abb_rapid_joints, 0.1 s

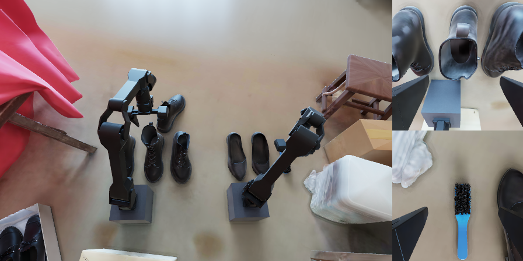R joints -41 122 74 -57 17 141, 204 -491 126, -37 -6 -93, -2 100 -6, 86. L joints -11 120 98 -87 3 -10, 317 179 237, -31 1 -95, -2 -100 -1, 86. Camera -154 -18 1085, 46 -2 -89, -2 -100 1
T_ROB_R: MoveAbsJ [-40.7,121.9,74.3,-56.7,17.1,141.2], vmax, fine, tool0;
T_ROB_R: g_MoveTo 85.8;
T_ROB_L: MoveAbsJ [-11.1,119.6,98.4,-86.8,2.7,-9.8], vmax, fine, tool0;
T_ROB_L: g_MoveTo 85.6;

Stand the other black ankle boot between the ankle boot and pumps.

T_ROB_R: g_MoveTo 85.6;
T_ROB_L: MoveAbsJ [-15.0,128.0,108.0,-78.3,-3.2,-3.5], vmax, fine, tool0;
T_ROB_L: g_MoveTo 86.0;
